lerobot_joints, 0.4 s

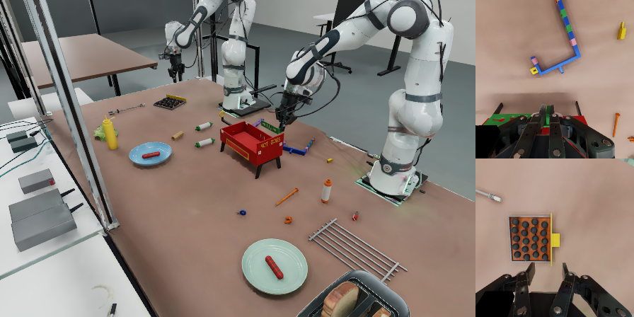R joints -24 -19 -35 -158 -17 141 24, 206 -847 150, 0 0 -100, -93 -37 0, 51. L joints -41 3 -35 -139 28 144 86, 162 49 142, 26 -2 -96, 6 100 0, 7. Camera 1126 908 806, -53 -65 -55, -78 63 0
{"right_j1.pos": -24.5, "right_j2.pos": -19.4, "right_j3.pos": -35.2, "right_j4.pos": -157.8, "right_j5.pos": -17.0, "right_j6.pos": 141.4, "right_j7.pos": 24.2, "right_grip.pos": 60, "left_j1.pos": -40.7, "left_j2.pos": 3.1, "left_j3.pos": -34.7, "left_j4.pos": -139.4, "left_j5.pos": 27.5, "left_j6.pos": 144.3, "left_j7.pos": 85.9, "left_grip.pos": 9}

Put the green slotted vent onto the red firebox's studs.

{"right_j1.pos": -24.5, "right_j2.pos": -19.4, "right_j3.pos": -35.2, "right_j4.pos": -157.8, "right_j5.pos": -17.0, "right_j6.pos": 141.4, "right_j7.pos": 24.2, "right_grip.pos": 59, "left_j1.pos": -40.2, "left_j2.pos": 7.3, "left_j3.pos": -32.8, "left_j4.pos": -138.5, "left_j5.pos": 33.1, "left_j6.pos": 145.9, "left_j7.pos": 83.0, "left_grip.pos": 0}
